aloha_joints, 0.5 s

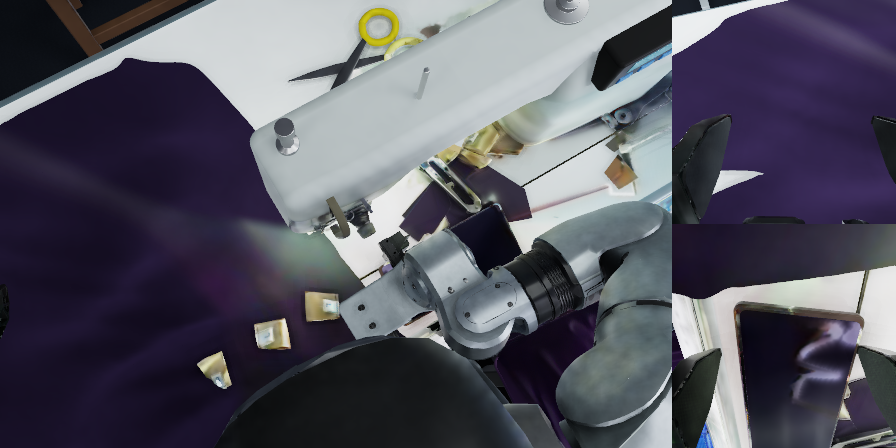R joints -44 -44 75 -40 -42 86 76, 157 -122 18, 5 -1 -100, 100 3 5, 81. L joints -29 46 20 7 -10 51 -49, 347 294 107, 74 -28 -61, -33 -94 4, 82. Camera 108 4 723, 21 -11 -97, -47 -88 0
[-0.507, 0.810, 0.347, 0.126, -0.170, 0.890, -0.862, 1.00, -0.768, -0.767, 1.316, -0.693, -0.728, 1.495, 1.324, 0.99]

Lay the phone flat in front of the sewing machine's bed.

[-0.507, 0.810, 0.347, 0.126, -0.170, 0.890, -0.862, 1.00, -0.705, -0.930, 1.172, -0.841, -0.678, 1.449, 1.352, 1.00]
